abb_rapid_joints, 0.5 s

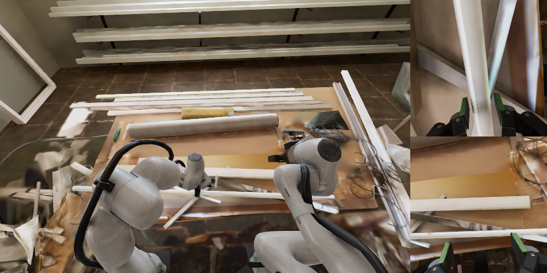R joints -3 -64 -9 -160 -4 125 -5, 346 -368 409, 49 0 -87, -2 -100 -2, 88. L joints -38 12 2 -141 -6 149 68, 369 34 58, -9 1 -100, -99 11 9, 42. Camera -111 -1 1145, 65 -3 -76, -7 -100 -2
T_ROB_R: MoveAbsJ [-3.3,-63.6,-8.5,-159.5,-4.0,125.1,-4.7], vmax, fine, tool0;
T_ROB_R: g_MoveTo 87.6;
T_ROB_L: MoveAbsJ [-38.2,12.2,2.2,-141.3,-6.5,148.7,67.7], vmax, fine, tool0;
T_ROB_L: g_MoveTo 42.2;

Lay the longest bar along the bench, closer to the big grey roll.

T_ROB_L: MoveAbsJ [-38.2,11.2,2.2,-141.8,-6.2,148.9,67.3], vmax, fine, tool0;
T_ROB_L: g_MoveTo 0.2;
